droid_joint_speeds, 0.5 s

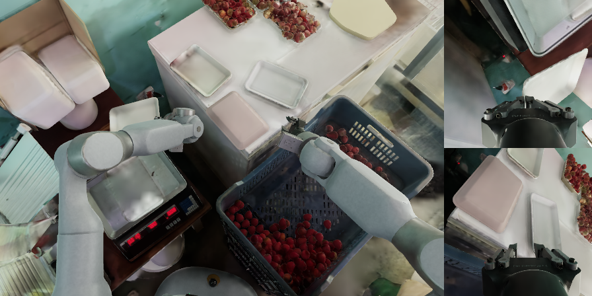R joints -126 -52 75 97 62 -26 -6, 659 -149 309, 66 25 -71, 75 -22 62, 30. L joints 146 73 -62 -71 16 -9 59, 655 312 141, 35 52 -78, -32 85 42, 4. Camera 156 -39 1283, 36 7 -93, 20 -98 0

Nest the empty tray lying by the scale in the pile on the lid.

[0.36, 0.31, -0.27, 0.34, -0.11, 0.03, -0.04, 0.70, 0.01, -0.02, -0.03, 0.00, 0.02, -0.01, 0.01, 0.99]
